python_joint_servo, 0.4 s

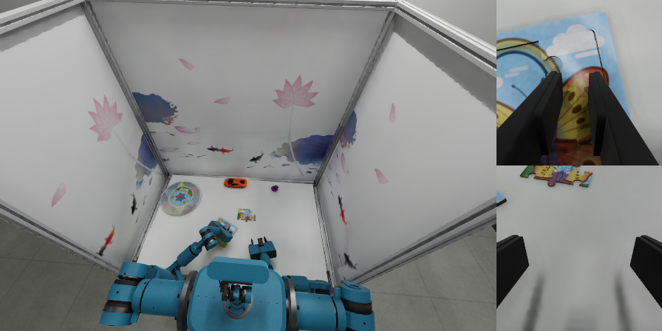R joints 115 -88 2 110 -24 -94 -109, 374 -73 59, 76 19 -63, 25 -97 1, 72. L joints -95 -95 145 -118 6 97 -12, 428 123 18, 37 -31 -88, -65 -76 -1, 18. Camera -83 -29 1294, 65 4 -76, 8 -100 1
right.servo_j([2.005, -1.541, 0.038, 1.913, -0.426, -1.648, -1.898])
right.gripper.move(0.072)
left.servo_j([-1.655, -1.657, 2.533, -2.057, 0.106, 1.691, -0.214])
left.gripper.move(0.018)

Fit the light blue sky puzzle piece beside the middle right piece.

left.servo_j([-1.663, -1.675, 2.543, -2.075, 0.114, 1.735, -0.227])
left.gripper.move(0.044)
